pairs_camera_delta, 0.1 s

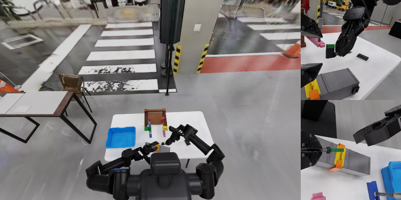R 169 448 1247, -61 71 36, -10 -52 85, 4. L 68 446 1201, 78 -11 61, -16 92 37, 51. Camera 1376, -3 -65 -76

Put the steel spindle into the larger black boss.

R: position x=+2 y=+0 z=+0 rotation rx=-0.2 ry=+0.1 rz=-0.2 grip=-4 | L: position x=+7 y=+3 z=+7 rotation rx=+3.1 ry=+1.0 rz=-0.3 grip=+1
